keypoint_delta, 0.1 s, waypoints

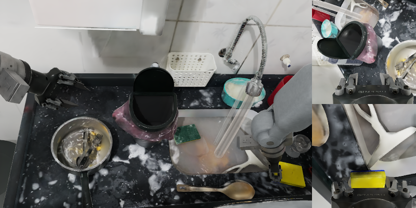R 550 844 315, 52 85 -9, 18 -1 98, 71. L -118 593 400, 58 76 30, -48 62 -62, 50. Camera 853, 12 83 55, 99 -14 0

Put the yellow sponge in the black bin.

R498493499502499513497501486 L500500500498503497502497503
